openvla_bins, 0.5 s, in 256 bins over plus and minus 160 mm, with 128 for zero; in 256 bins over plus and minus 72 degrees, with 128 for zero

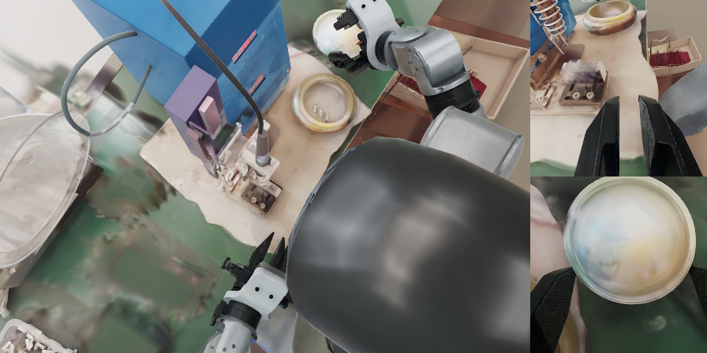R 145 -222 749, -34 -31 89, 83 -55 12, 79. L 18 96 657, 39 -77 51, 87 49 7, 12. Camera 718, 0 -22 -98

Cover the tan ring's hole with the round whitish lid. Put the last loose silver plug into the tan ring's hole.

124 189 109 127 119 90 232 128 128 128 128 128 128 36
